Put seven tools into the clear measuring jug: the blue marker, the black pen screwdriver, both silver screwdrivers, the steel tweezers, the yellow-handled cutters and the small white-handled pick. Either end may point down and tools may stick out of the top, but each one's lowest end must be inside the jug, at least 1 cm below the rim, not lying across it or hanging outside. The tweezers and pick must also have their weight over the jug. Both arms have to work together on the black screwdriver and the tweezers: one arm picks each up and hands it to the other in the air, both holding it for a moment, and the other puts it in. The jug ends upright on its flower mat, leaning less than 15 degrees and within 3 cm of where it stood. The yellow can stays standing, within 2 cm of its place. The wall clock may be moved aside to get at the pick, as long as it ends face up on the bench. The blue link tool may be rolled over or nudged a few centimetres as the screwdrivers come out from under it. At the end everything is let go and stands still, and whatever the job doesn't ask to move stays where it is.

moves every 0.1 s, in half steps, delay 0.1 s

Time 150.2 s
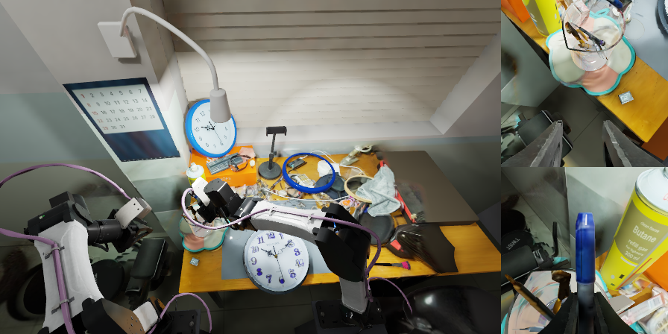C549 R452664345434554552558493581009 L423654316543580542572498431028

R498554496
R499556494
R501558492
R503560492496504496500
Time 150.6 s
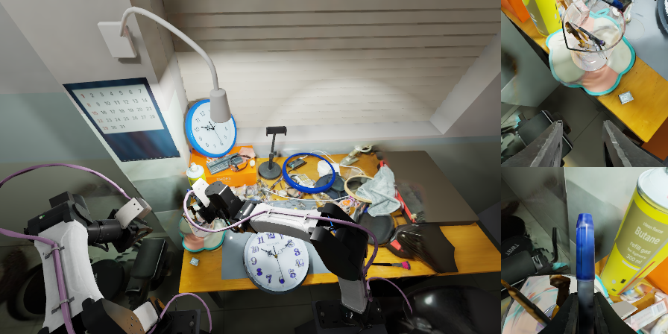C549 R451665346432551553558493581009 L423654316543580542572498431028

R505562490494504495500
R507562489494504495500
R509560489494502495500
R509556487493502493500
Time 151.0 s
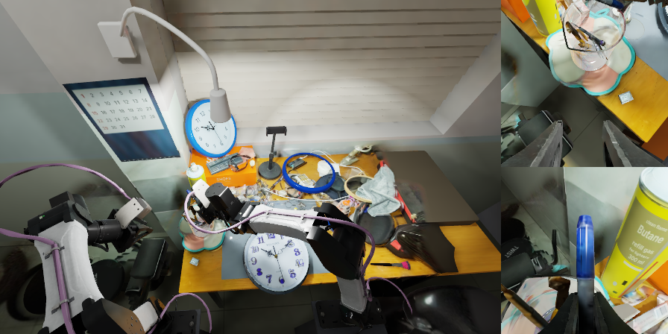C549 R451667346432550553558493581009 L423654316543580542572498431028

R509556487491502493500
R509554487491502491500
R509554487491502491500
R509554487491502493500
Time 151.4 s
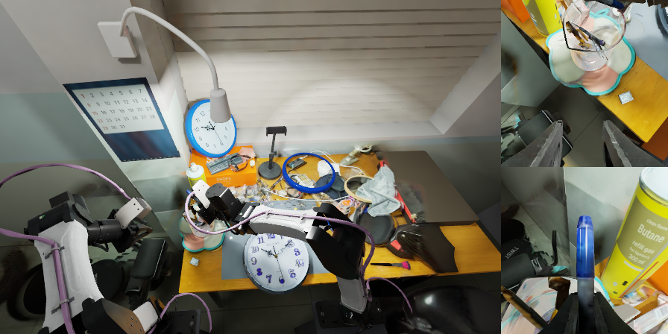C549 R451667347432550553558494581009 L423654316543580542572498431028

R509552487493502493500
R509540489493502493500
R505524492496502494500
R503514494
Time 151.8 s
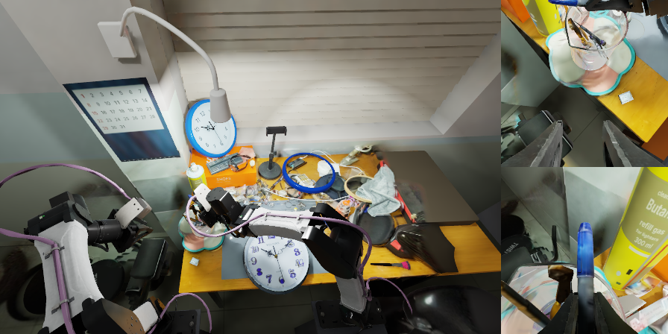C549 R452672346433552553559494580010 L423654316543580542572498431028

R504510496
R504506496
R502504498
R502504498
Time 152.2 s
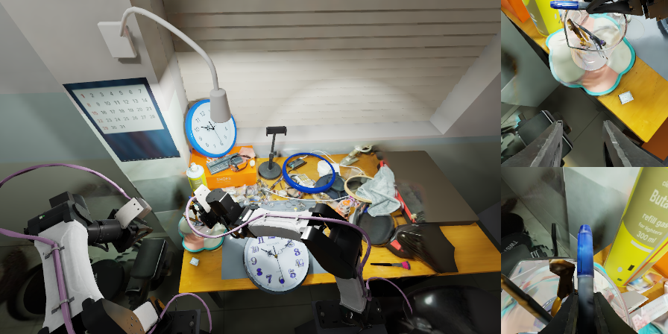C549 R452673345434553553560495580009 L423654316543580542572498431028

R502504498
hold
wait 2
R500472500 L500500500500500500506
R500442500 L500500500500500500506
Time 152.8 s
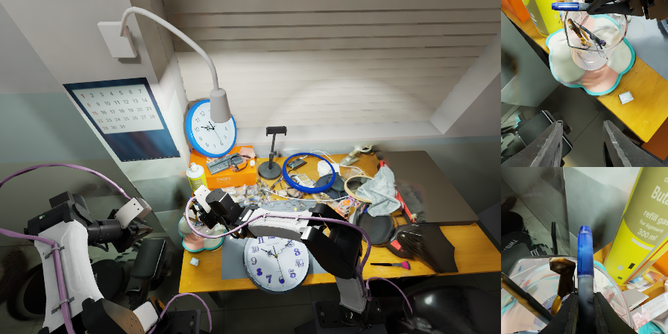C549 R452674345434554553559494580009 L423654316543580542572498431030

R506410499502496502500
R512382499507492507500
R508378503511494513500
R523370508522482526500
